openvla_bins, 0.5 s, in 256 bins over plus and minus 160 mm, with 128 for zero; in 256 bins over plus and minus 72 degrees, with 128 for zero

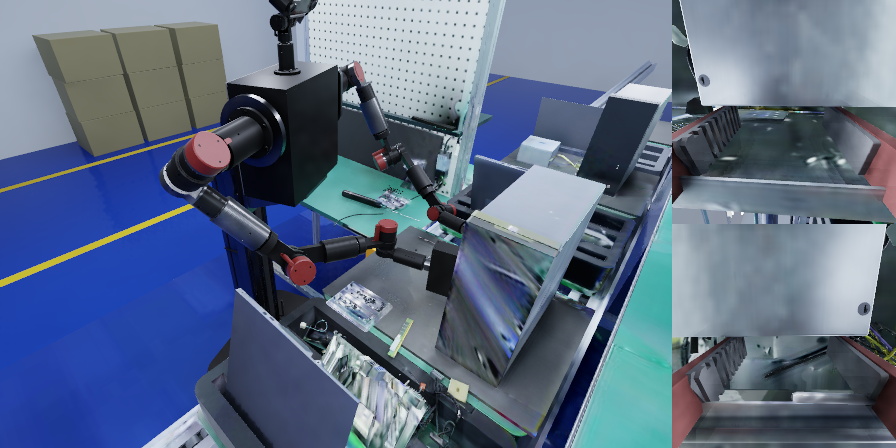R 392 151 905, 87 26 -42, 0 -85 -53, 65. L 506 84 1018, 60 41 -69, 2 85 52, 66. Base. Camera 857, 0 -83 -56

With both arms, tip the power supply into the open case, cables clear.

128 132 130 128 128 128 233 128 132 131 129 127 129 238 128 128 128
